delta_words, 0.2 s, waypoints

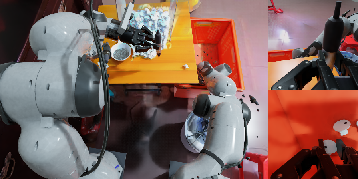R 353 1237 520, -44 90 2, 81 40 -43, 30. L 58 621 474, 94 27 -23, -24 0 -97, 26. Camera 1310, -7 92 38, 100 7 0

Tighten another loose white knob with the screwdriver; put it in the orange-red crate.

R left 3 down 10 near 3 tipnear 1 tipleft 1 close 29 L right 0 close 26
